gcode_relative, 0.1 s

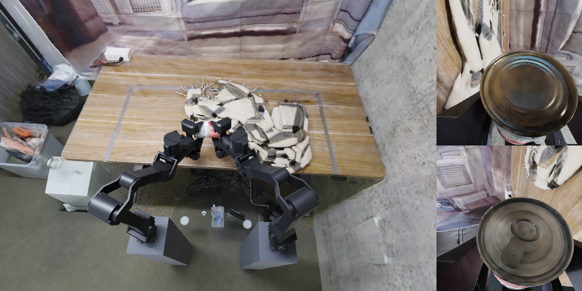R 390 18 170, 76 63 -20, -24 -2 -97, 62. L 384 61 167, 84 -50 -20, 24 1 97, 62. Camera -130 -31 942, 50 2 -87, 5 -100 0

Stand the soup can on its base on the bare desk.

T1 G91 G1 X0.0 Y0.0 Z0.0 A0.0 B0.0 C0.0 S22.0
T2 G91 G1 X0.0 Y0.0 Z0.0 A0.0 B0.0 C0.0 S27.7
